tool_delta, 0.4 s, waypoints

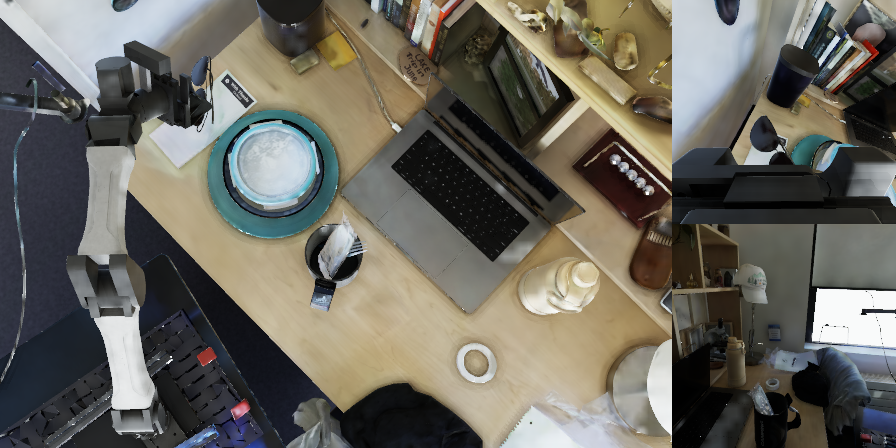R -265 1333 457, 62 57 55, 78 -37 -50, 45. Camera 1454, 0 99 16, 100 0 0

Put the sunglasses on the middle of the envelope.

R453486508491494505455
